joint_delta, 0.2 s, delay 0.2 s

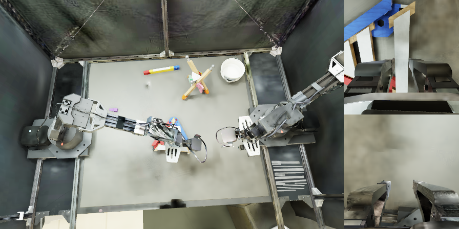R joints 29 -29 51 -6 60 28, -94 -275 126, -2 17 -99, 100 9 0, 33. L joints -11 32 -6 0 64 -1, -85 -2 39, -1 -2 -100, -99 13 1, 19. Camera -283 1 1022, 34 -1 -94, -5 -100 -1

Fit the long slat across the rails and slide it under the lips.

R500500500500500500501 L515511502503502509481
